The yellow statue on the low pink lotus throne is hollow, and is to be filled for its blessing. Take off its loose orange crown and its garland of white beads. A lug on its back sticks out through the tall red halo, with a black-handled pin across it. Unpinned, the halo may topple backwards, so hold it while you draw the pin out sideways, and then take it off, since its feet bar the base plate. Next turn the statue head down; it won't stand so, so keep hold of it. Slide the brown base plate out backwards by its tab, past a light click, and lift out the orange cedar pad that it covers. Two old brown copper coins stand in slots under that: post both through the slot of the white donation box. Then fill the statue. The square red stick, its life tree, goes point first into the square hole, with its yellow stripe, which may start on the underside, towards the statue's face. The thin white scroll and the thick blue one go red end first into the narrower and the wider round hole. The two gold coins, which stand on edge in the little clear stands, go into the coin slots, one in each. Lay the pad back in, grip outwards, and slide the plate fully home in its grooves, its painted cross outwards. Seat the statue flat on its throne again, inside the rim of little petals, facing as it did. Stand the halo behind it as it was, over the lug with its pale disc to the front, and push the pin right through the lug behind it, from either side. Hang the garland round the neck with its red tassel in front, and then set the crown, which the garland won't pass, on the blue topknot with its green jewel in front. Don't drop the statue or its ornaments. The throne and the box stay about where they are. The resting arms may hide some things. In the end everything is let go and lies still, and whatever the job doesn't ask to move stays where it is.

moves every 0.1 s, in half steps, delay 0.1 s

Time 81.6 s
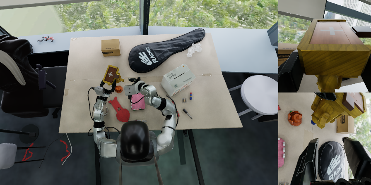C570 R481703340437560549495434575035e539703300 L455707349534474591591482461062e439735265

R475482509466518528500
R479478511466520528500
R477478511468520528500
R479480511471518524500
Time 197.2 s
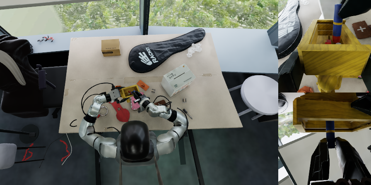C570 R489713330440532573421466450012e558716284 L480719329585535539532524408062e424716271

hold
hold
hold
R498502498
R498504498
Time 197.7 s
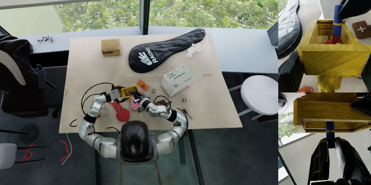C570 R489714330440533573420466449012e558716285 L480719329585535539532524408062e424716271

R498504500
R498504500
R498506500
R498506500
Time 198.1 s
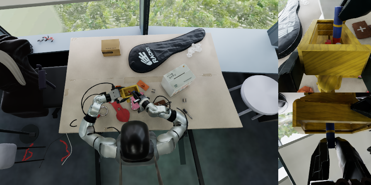C570 R489714330440532573421467449012e558716285 L480719329585535539532524408062e424716271

R498506500
R500508500
R500508500
R500510500
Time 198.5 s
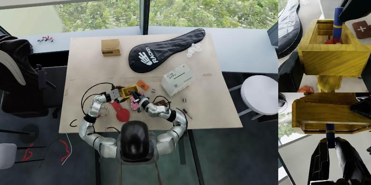C570 R488714330440532573421467449012e558716285 L480719330585535539532523408062e424716271

R500510500
R500508500
R500508498
R500508498
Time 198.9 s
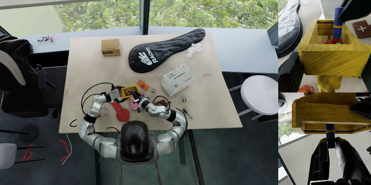C570 R488714330440532573421467449012e558717284 L480719330585535539533523408062e424716271

R500508498
R500506498
R500506498 L502496500
R500504498 L502496500
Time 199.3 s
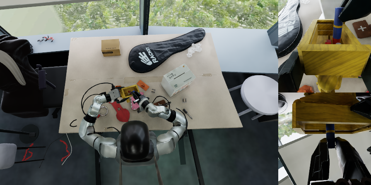C570 R488715330440532573421466449012e558717284 L480719330585535539533523408062e424716271

hold
R500492502 L498502504
R500492502 L496504504
R500494502 L496504504
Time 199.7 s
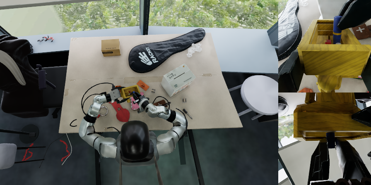C570 R488716330440534573420467449012e558717284 L480718329586534538531524408062e424716272

R500492502 L496504502
R500494502 L498504502
R500496500
hold
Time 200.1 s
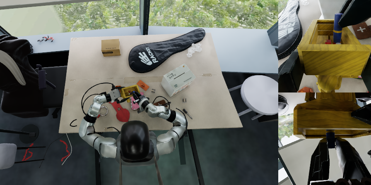C570 R488716330440533573420467450012e558717284 L480719329585534539532524408062e424716272

hold
R504488498
R510478499
R508480498
R504492498
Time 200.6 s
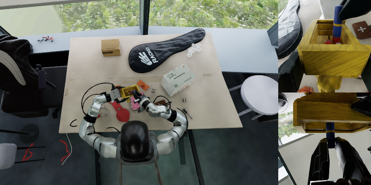C570 R489713330440532573420467449012e558716285 L480719330585534539532524408062e424716271

hold
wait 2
R498506500
R496510500
R496508500
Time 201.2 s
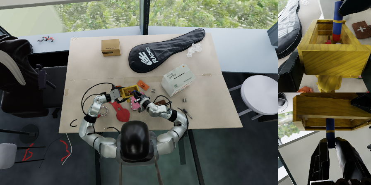C570 R489713330439532573421466449012e558715285 L480719329585535539532524408062e424716271

R500508500
R500506500
R500506500
R500506500
R500506500
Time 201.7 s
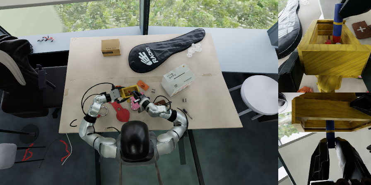C570 R489713330440532573421467449012e558716285 L480719329585535539532524408062e424716271

R498506500
R498504500
R498504500
R500504502
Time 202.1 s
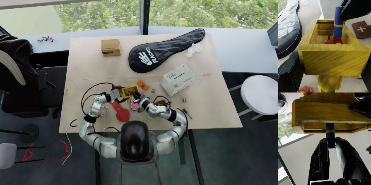C570 R489714330440533573421467449012e558716285 L480719329585535539532524408062e424716271

R498506502
R500506502
R498504500
R498504500
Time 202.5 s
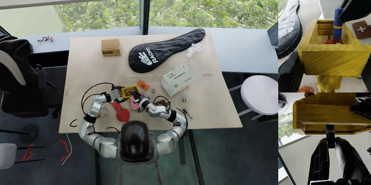C570 R489715330440533573420467449012e558717284 L480719329585535539532524408062e424716271

R496504500
R496506500
R498504500
R498504500
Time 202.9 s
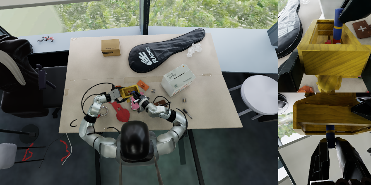C570 R488715330440532573420467450012e558717284 L480719330585535539533524408062e424716271

hold
R498504498
hold
hold
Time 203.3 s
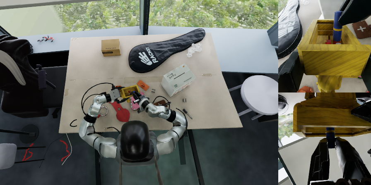C570 R488716330440533573420466450012e557717284 L480719329585535539532524408062e424716271

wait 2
R496504500
R494510500
R492514502
R494514502
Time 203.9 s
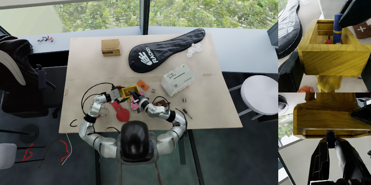C570 R488717330440533573420467450012e557718284 L480719329585535539532524408062e424716271

R496508500
hold
hold
hold
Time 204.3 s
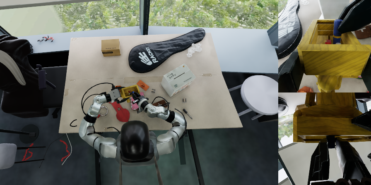C570 R487718330440533573420467449012e557719284 L480719329585535539532524408062e424716271

R498500500498500502514
R500500500498500502507
hold
hold
hold
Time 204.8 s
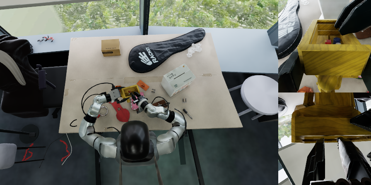C570 R487718330439532573421466449019e556719284 L480719329585535539532524408062e424716271

hold
hold
R510480501
R518460499
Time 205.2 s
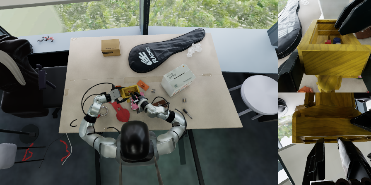C570 R488718330440533573420466450019e557717284 L480719329585535539532524408062e424716271

R508452494488498505511
R495456490471496510511
R492462494459500512507
R500468498453504511500
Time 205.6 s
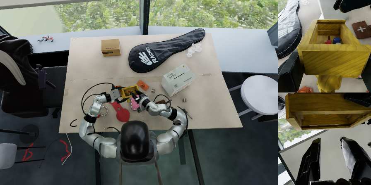C570 R488709330438541567422455456029e557711288 L480719329585535539532524408062e424716271

R508470502453510511500
R512470505455514510500
R518472509458518508500
R521476511458520508500
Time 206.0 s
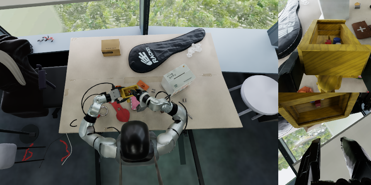C570 R490704330440552561422443473029e555706292 L480719329585535539532524408062e424716271

R527480514460524506500
R531482514462526506500
R535486516464530504500e510456501
R535488516466532504500e512452499
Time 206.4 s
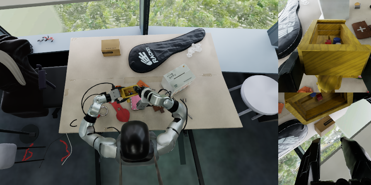C570 R496701333449565556422438502029e555699294 L480719329585535539532524408062e424716271

R537498516466534502500
R533506514466532504500
R539506516470534502500
R541504518472536500500e508466492
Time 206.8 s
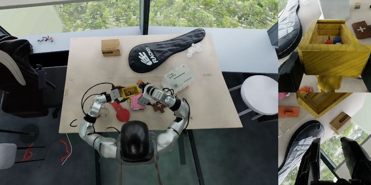C570 R502701335458574552425439526029e556694294 L480719329585535539532524408062e424716271

R541508516474538501500e513462491
R541514516474540503500
R535524514474540503500
R539520514478540503500
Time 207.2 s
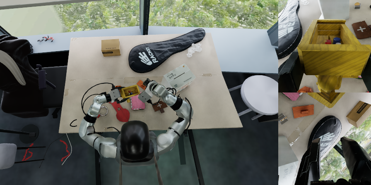C570 R509704337469582548434445552029e557690293 L480719329585535539532524408062e424716271

R539520514480540501500e504478494
R539522516482542501500e506476492
R537530514482542503500
R533538512480542505500
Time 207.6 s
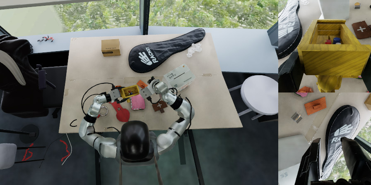C570 R516709339480588544450453572029e557688292 L480719329585535539532524408062e424716271

R531534512484542505500
R531536512484544503500
R529540512484544503500e494490502
R529544512486544503500e494488504
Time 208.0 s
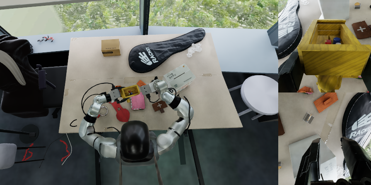C570 R521716340488592538471460587029e557688293 L480719329585535539532524408062e424716271

R526546509486544505500
R521550511486544507500
R515552511486544507500
R517552511486544507500
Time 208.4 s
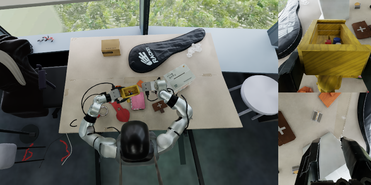C570 R524726341493595530495470595029e555689294 L480719329585535539532524408062e424716271

R513550513490542507500e481506513
R511544513492538508500e483504511
R506536508492530506500
R502528508496522506500
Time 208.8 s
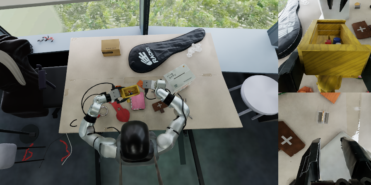C570 R525735341495597524518477596029e552692296 L480719329585535539532524408062e424716271

R504522508496518504500
R502516508498516504500
R499508510500514504500
R502508508500512502500
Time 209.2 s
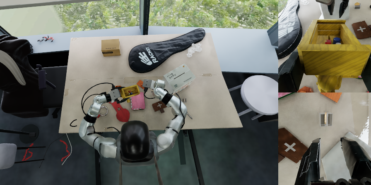C570 R525739342495598520527482594029e550694297 L480719329585535539532524408062e424716271

R499508510500510502500
R499510510500510502500
R500506508502508502500
R500498508
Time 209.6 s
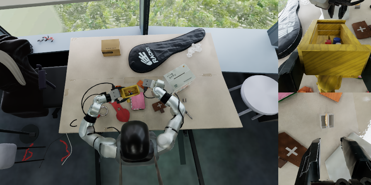C570 R525742342495598519533484593029e548695298 L480719329585535539532524408062e424716271

R500494506
R500492506
R498492506
R500492506
R500494506
R498494506
R500494504
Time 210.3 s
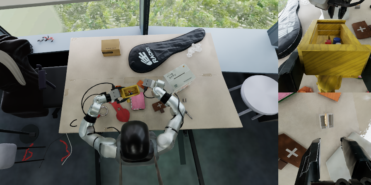C570 R525742342495598520534483592029e548696298 L480719329585535539532524408062e424716271

R500496504
hold
hold
hold
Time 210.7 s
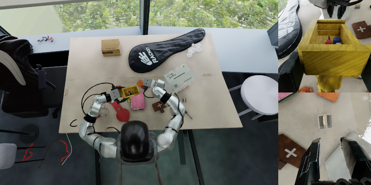C570 R525741343495598521534482592029e548696298 L480719329585535539532524408062e424716271

hold
R496522502500498500500
R492546506500496500500
R492562506
R496560508500496500500
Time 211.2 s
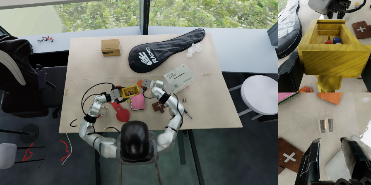C570 R524748343495598520532482593029e547699298 L480719329585535539532524408062e424716271

R500544506
R502530504
R502522502
R502520500
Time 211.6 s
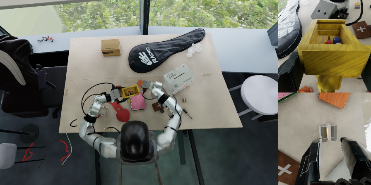C570 R523754345494598521531482593029e546703298 L480719329585535539532524408062e424716271

R502516500
R502510498
R502508496
R502506496
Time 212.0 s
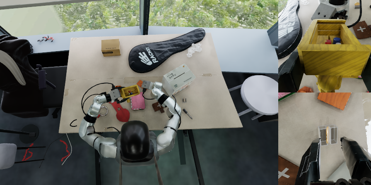C570 R523754345494598521531482593029e545704298 L480719329585535539532524408062e424716271

R502506496498500500492
R502506496498500500492
R502504496498500500484
R502502498498500500486
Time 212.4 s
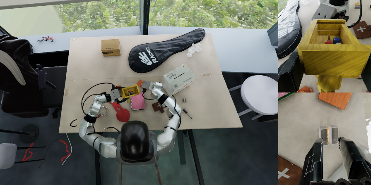C570 R524755345494598521531482593017e545704298 L480719329585535539532524408062e424716271

R500502498498500500488
R500502498498500500492
R500502498500500500495
hold
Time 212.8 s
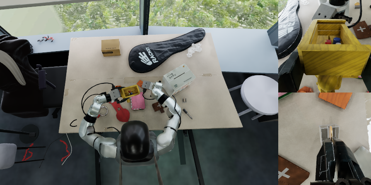C570 R524755345494598520531482593001e545704298 L480719329585535539532524408062e424716271

hold
hold
R500488500
R500476500
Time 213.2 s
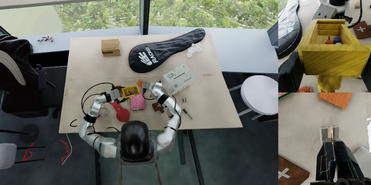C570 R524755345494598520531482593001e546703298 L480719329585535539532524408062e424716271

R498450500
R496430502
R496450500
R500478498
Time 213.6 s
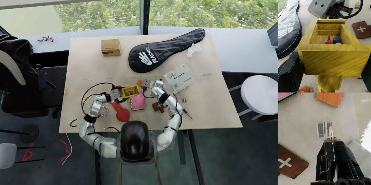C570 R524746345494598521531482593001e546699298 L480719329585535539532524408062e424716271

R498496498
R500496500
R498496502
R498496502
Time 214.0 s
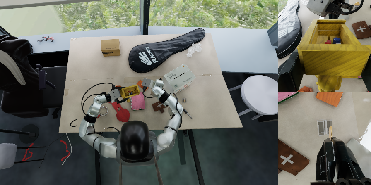C570 R524746344494598520531483593001e546698298 L480719329585535539532524408062e424716272

R500496502
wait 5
R492480506504486506499 L495474518514502495490
R485462511507470510499 L492448534527502489490
R469448508511460517499 L484440541537502486490
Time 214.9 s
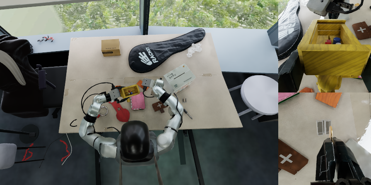C570 R524743346491597522526481595002e547697298 L480716332587530540532528409062e425716272

R456446506511456521499 L478450537539502488490
R440446497511458525499 L468472528541504488490
R434444492512460529499 L465484522543504488490
R429444482512464531499 L459500510541504490490
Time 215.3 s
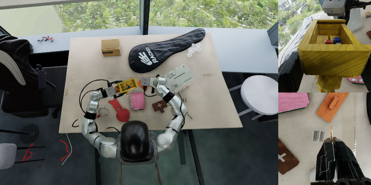C570 R516734346473593524506477597002e550694297 L475710337589513543533546417062e428718274

R425446478510468533499 L458512502538504492490
R445464481507478524499 L468510498530504496490
R445466479505482524499 L470516490528504496490
R437462473504480528499 L469524480528504496490
